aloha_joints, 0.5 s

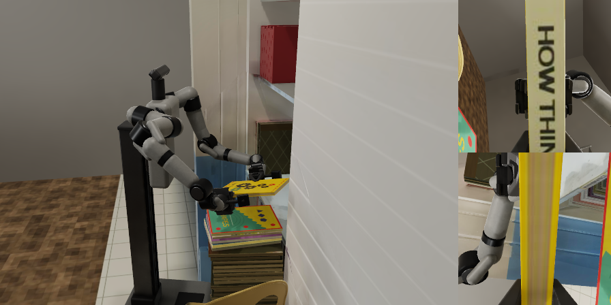R joints 9 105 -9 -99 104 39 -79, 360 -330 185, 30 94 -16, 19 -23 -95, 16. L joints -12 0 -22 -77 69 62 -38, 446 -166 171, 2 -98 18, -19 18 97, 15. Camera 523 -1743 883, -12 93 -34, 99 12 0
[-0.211, -0.003, -0.388, -1.352, 1.196, 1.077, -0.669, 0.17, 0.166, 1.830, -0.150, -1.731, 1.809, 0.685, -1.377, 0.17]

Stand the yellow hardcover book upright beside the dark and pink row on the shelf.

[-0.298, 0.057, -0.463, -1.408, 0.886, 0.753, -1.068, 0.00, 0.136, 1.830, -0.287, -1.802, 1.772, 0.122, -1.402, 0.00]
